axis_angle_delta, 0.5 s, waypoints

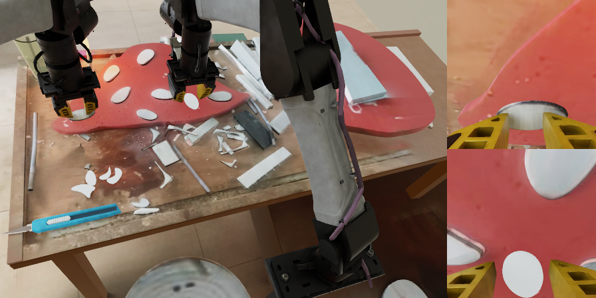R 444 -163 27, 0 1 -100, 9 -100 -1, 42. L 428 84 31, -1 0 -100, 17 -99 0, 25. Camera -85 -4 558, 54 -29 -79, -28 -95 15

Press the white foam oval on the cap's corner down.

right position: -0.2 0.0 -0.8; rotation: -0.26 0.97 0.00 1.2; gripper: 4.2
left position: -0.2 0.0 -0.9; rotation: 0.06 1.00 -0.08 0.2; gripper: 2.4
